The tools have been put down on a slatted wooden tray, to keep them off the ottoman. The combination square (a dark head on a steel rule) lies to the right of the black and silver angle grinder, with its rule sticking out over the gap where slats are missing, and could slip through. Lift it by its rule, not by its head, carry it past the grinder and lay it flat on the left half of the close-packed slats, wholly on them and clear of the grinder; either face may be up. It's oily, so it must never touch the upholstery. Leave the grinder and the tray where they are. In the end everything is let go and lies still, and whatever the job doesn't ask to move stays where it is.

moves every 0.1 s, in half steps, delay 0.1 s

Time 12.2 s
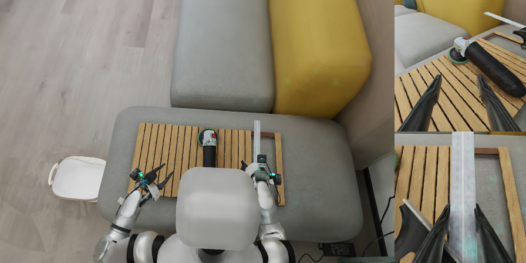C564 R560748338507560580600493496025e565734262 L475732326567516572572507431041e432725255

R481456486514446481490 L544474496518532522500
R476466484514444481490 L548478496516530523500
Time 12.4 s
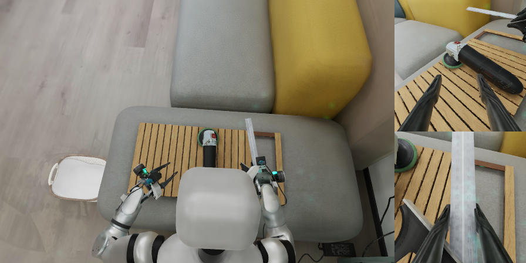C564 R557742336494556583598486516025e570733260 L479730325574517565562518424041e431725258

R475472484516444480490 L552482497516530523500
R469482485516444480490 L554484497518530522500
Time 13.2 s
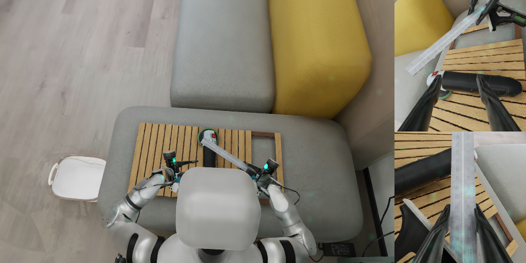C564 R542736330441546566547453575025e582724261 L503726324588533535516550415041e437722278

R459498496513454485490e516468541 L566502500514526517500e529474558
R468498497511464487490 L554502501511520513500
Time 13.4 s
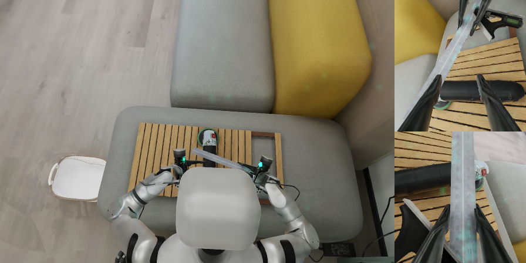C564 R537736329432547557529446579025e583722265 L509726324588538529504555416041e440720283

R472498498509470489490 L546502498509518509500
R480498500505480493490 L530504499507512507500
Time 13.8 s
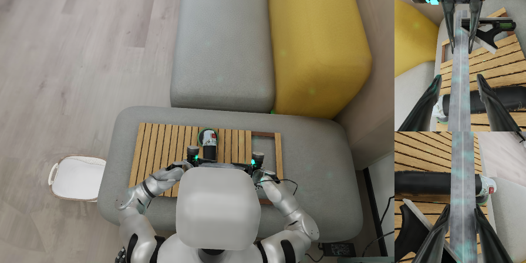C564 R532736329426549546510441580025e583719270 L517727324588542522491560420041e445718289

hold
hold
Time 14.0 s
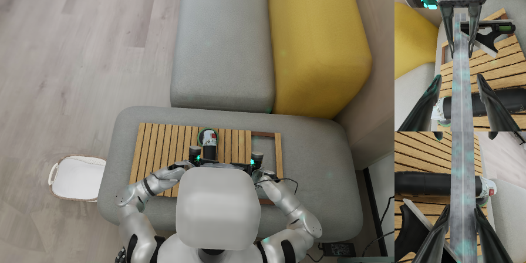C564 R531736329426549545509440580025e584717271 L518727324588543522490560421041e445716291

hold
hold
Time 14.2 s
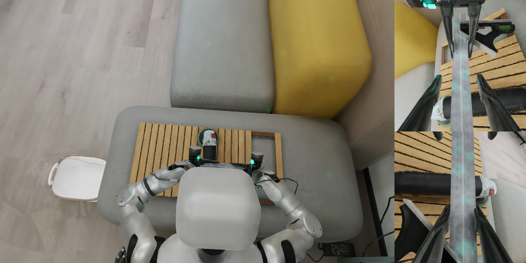C564 R531736329426549545509440580025e584717271 L518727324588543522490560421041e445716291

L494504505
L491508507
L487516511498500498500
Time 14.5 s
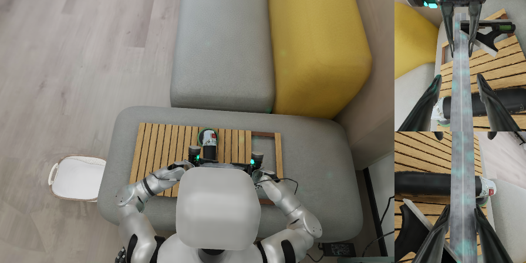C564 R531736329425549545509440580025e584717271 L517727324588542522491560421041e445716291

L487522513e491484507
L493524515e495482510
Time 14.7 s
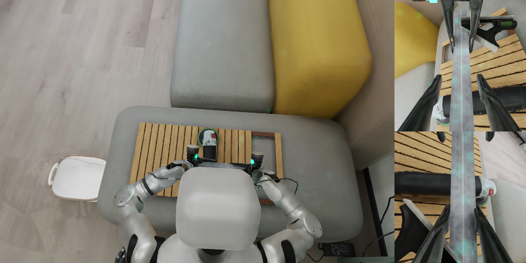C564 R531736329425549545509440580025e584717271 L516729326589541521491559420041e444715291

L497518516
L501514510
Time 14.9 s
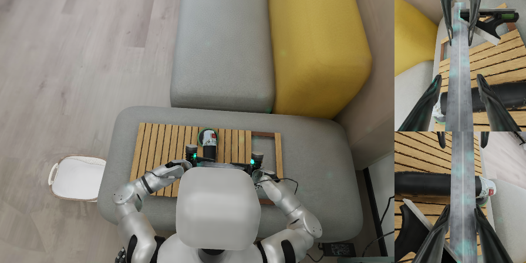C564 R531736329425549545509440580025e584717271 L515732327588542521491559420041e444714292

L502508504
L504504500500502498460
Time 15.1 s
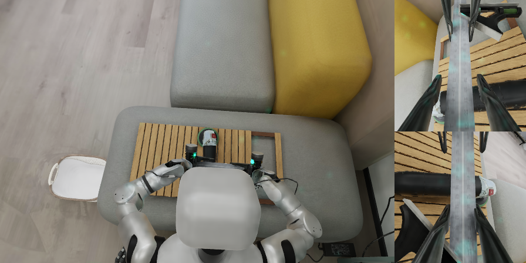C564 R531736329425549545509440580025e584717271 L515733328588542521491559420041e444714292

L504500500500502498460e501492506
L502500500500500500473e499490506
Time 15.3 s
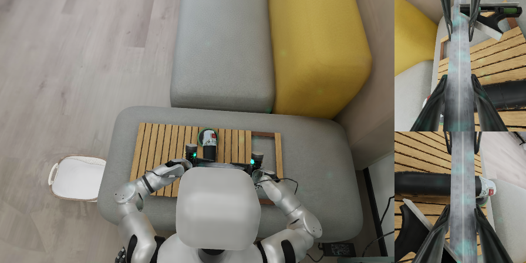C564 R532736329426549545509440580025e584717271 L515733329589541521492559420026e445713292

L502500498500500500476
L502500498500500500476
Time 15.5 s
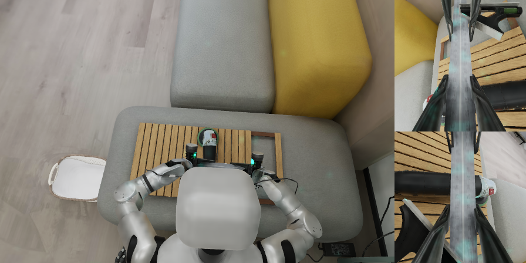C564 R532736329426549545509440580025e584717271 L515733329589541521492559420025e444713293

L502500498500500500476
hold
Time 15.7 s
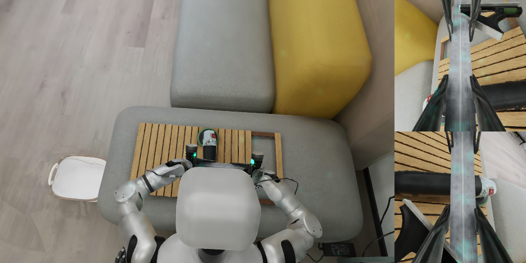C564 R532736329426549545509440580025e584717271 L515733329589541521492559420025e444713293

hold
hold
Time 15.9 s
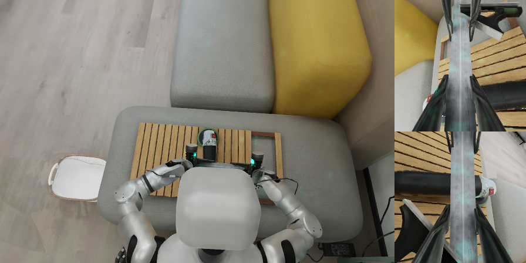C564 R532736329426549545509440580025e584717271 L515733329588541522492559420025e444713293

hold
R498500500500500500514
R498500500500500500510
R498500500500498500508
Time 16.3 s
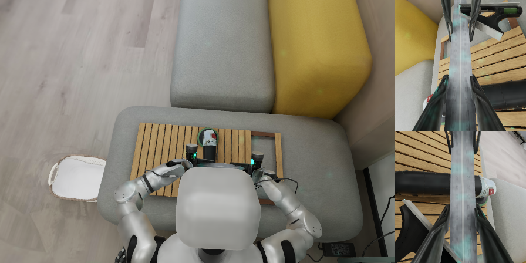C564 R531736329425549545509440580030e584717271 L515734328588542521491559420025e444713293

hold
hold
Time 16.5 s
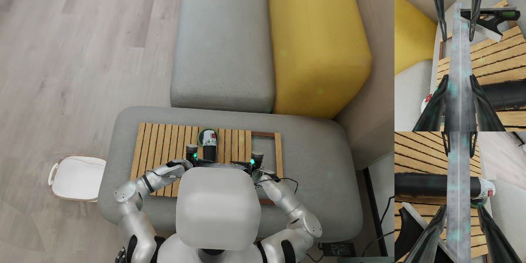C564 R531735329425548545509440579034e584717271 L516734328588542521491559420025e444713293

hold
R505490490
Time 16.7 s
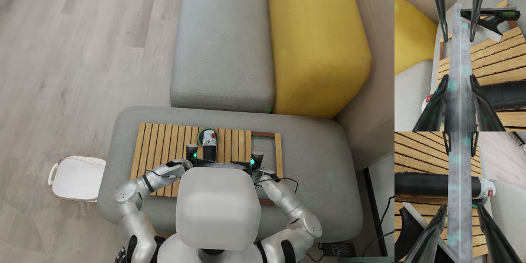C564 R531735329425549545509440580034e584717271 L516733328588542521491559420025e444713293

R508476481500502500500
R530466473500508500500 L490500503498498498490
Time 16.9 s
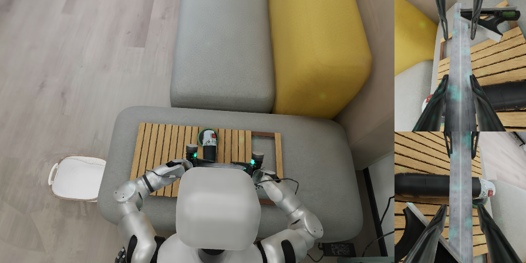C564 R532734328425549545509440580034e586716270 L516733328588542521492559420025e444713293

R549462468500512500500e551436463 L482498504498494496490
R564476474500514498500e551424459 L463498507495484494490
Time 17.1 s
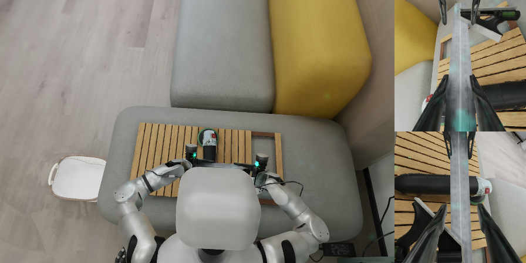C564 R535730325427548548512440579034e589712267 L515733328589541522493559419025e443713292

R573488482500516496500 L447496509493478493490e458490478
R573498489498518498500 L425496513489468489490e445486467
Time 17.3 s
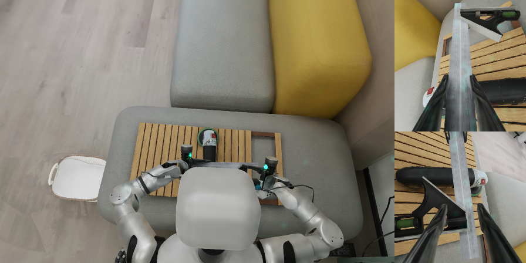C564 R543728322430549552516440578034e594705263 L510733329588539527500557418025e440712290

R574504493500518500500 L413494514487462487490
R562508499500516500500 L407492516487458485490
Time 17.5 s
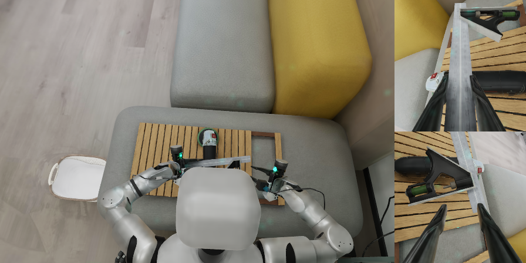C564 R550727321433549556522440577034e597699259 L502732330586536536513553416025e435711287

R550510500498514498500 L405490516487456485490
R534506501500510500500 L407492516484454483490
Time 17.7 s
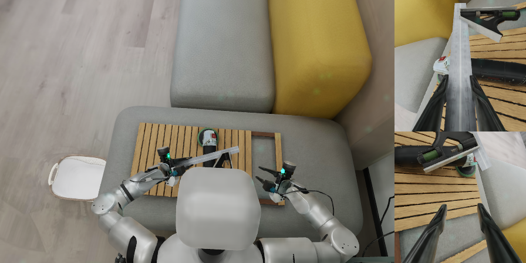C564 R556728321437549560526440576034e598695257 L493731332582533548529548417025e429709282

R522504500 L409494518484454483490
R510502499 L415498518486452483490
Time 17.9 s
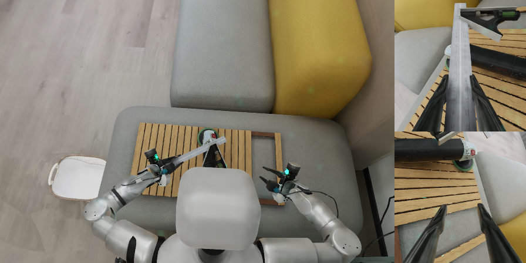C564 R559729321438549562528440575034e598694257 L483730334575530559546540421025e425707277

L417500517486450483490
L423510515484452481490
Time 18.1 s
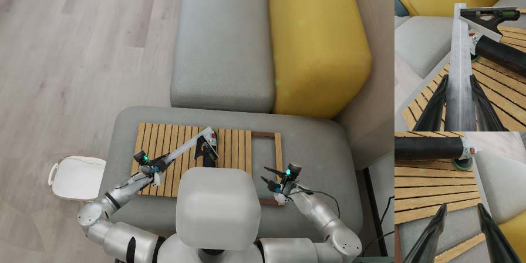C564 R560729321439549562528440575034e598693256 L474729336564529571563532429025e422705274

L425516517484450481490
L433534518482450481490
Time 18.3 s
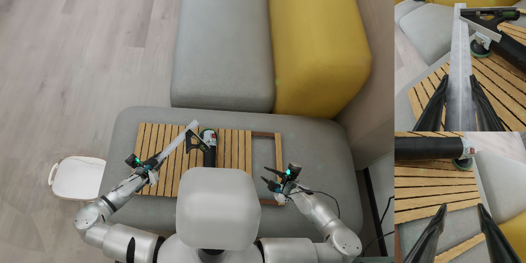C564 R560729321439549562528440575034e598693256 L466730338553529580577523441025e421704271

L439546517484450481490
L455568516484454481490
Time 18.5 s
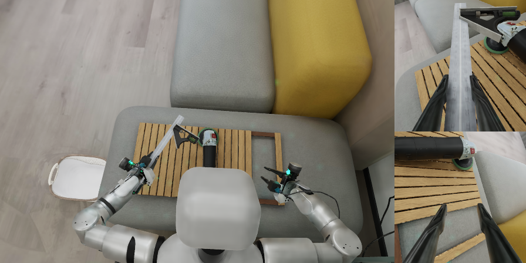C564 R560729321438549562528440575034e598693256 L459734340539531587588514455025e421705270

L465582515486458483490
L479596510491472489490
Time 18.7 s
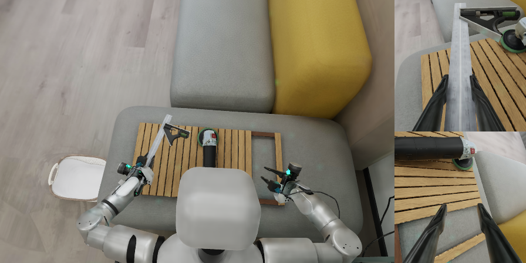C564 R560729321438549562528440575034e598693256 L454742342526534591595506471025e423709270

L487604507493486495490
L498598504496496496490e553560507
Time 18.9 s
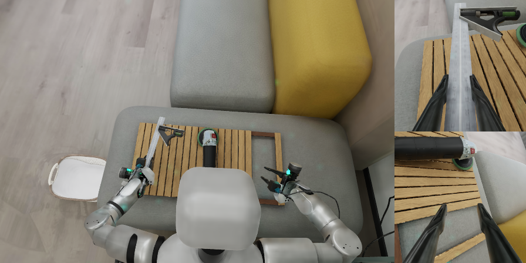C564 R560729321438549562528440575034e598693256 L452752343518535592598502480025e427716271

L502586504e557552511
L504568504
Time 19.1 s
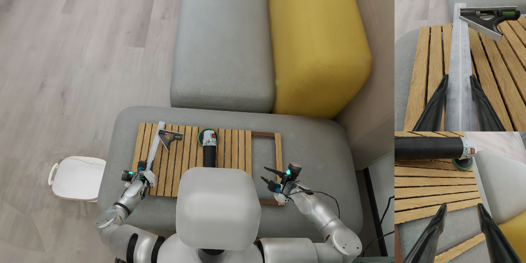C564 R560729321438549562528440575034e598693256 L452762343518536592598501481025e433721272

L504552504
L506532503
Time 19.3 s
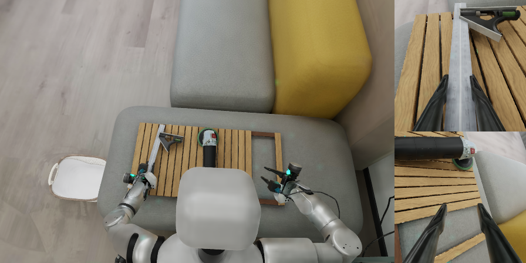C564 R560729321438549562528440575034e598693256 L451769344517536592598501481025e437725274

L504522502
L504514502
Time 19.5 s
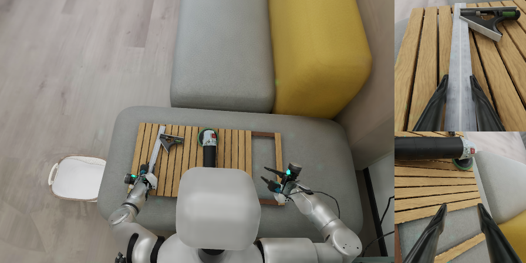C564 R560729321438549562528440575034e598693256 L452772344517536592598501481025e441726275

L504510500496500502490
L502510498492502503490
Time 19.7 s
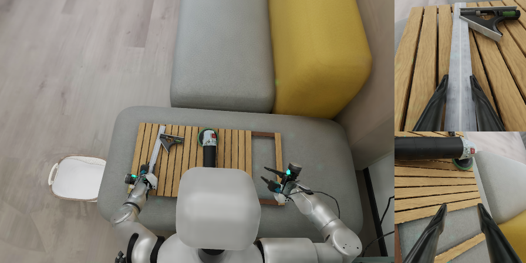C564 R560729321438549562528440575034e598693256 L452773344517536592598501481025e442727276

L502510498490502501490
L500506498492502501490
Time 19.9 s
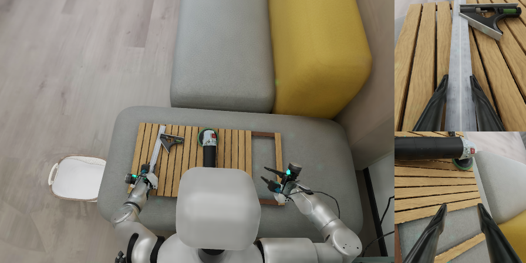C564 R560729321438549562528440575034e598693256 L452773344517538591598501481025e442726276

L500504498
L500504498
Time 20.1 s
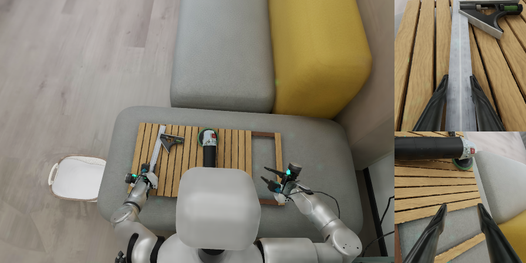C564 R560729321438549562528440575034e598693256 L452774344517540590598501481025e442726276

L500504498
L502502498
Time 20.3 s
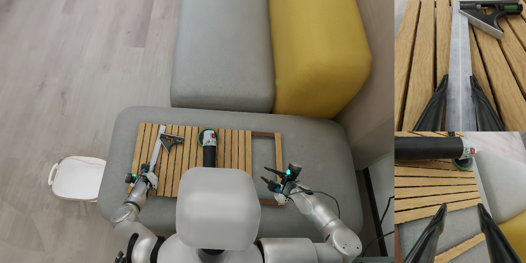C564 R560729321438549562528440575034e598693256 L452774344517540590598501481025e442726277

L502502498
hold
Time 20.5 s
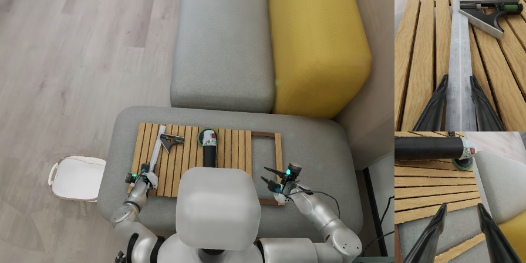C564 R560729321438549562528440575034e598693256 L452774344517541590598501481025e442726277

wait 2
L500500498500500500514
L500500498500500500513
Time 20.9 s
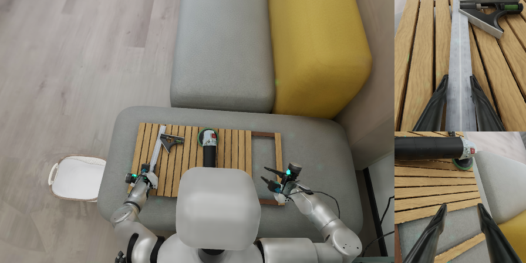C564 R560729321438549562528440575034e598693256 L452774344518541590598501481025e442726276

L498498500500500500511
L498496500
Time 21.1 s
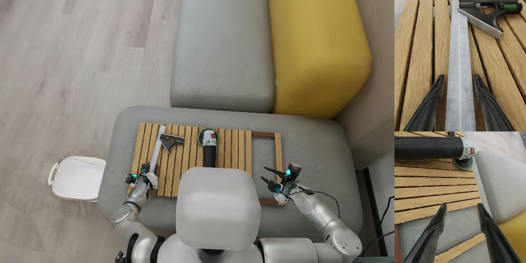C564 R560729321438549562528440575034e598693256 L452774344518541590598500480036e442726276

L500488500
L498482500
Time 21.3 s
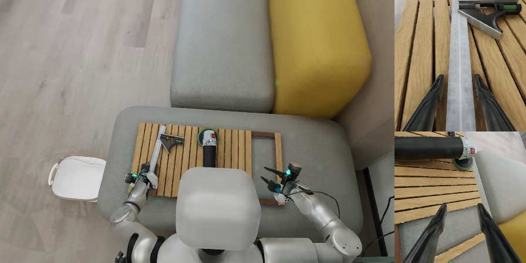C564 R560729321438549562528440575034e598693256 L453773344518541589598501480036e441726276

L496464496
L497448494
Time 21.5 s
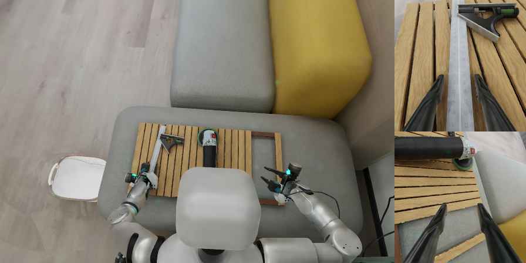C564 R560729321438549562528440575034e598693256 L453771344518541589598501480036e439725275

L492440477
L490438461
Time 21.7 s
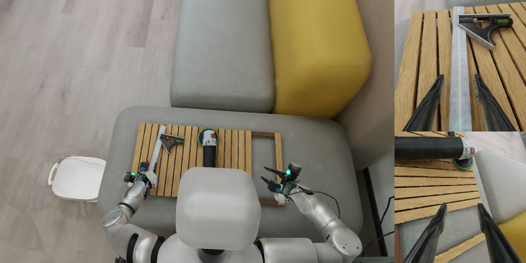C564 R560729321438549562528440575034e598693256 L452765343518541590598501480036e434722272

L488456451
L487472449
